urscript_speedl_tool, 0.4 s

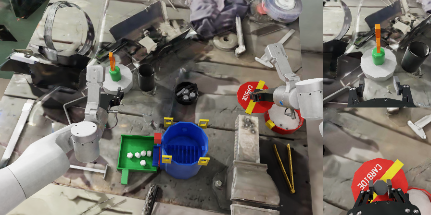R 303 789 463, -16 82 55, 96 0 28, 26. L -165 776 464, 5 50 86, 100 0 -6, 58. Camera 879, 0 89 46, 100 0 0

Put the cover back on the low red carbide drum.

speedl(in_tool([-0.082, 0.106, -0.051, 0.00, 0.00, 0.00]), a=5) # right
rq_move(255) # right
speedl(in_tool([0.000, 0.000, 0.000, 0.00, 0.00, 0.00]), a=5) # left
rq_move(46) # left
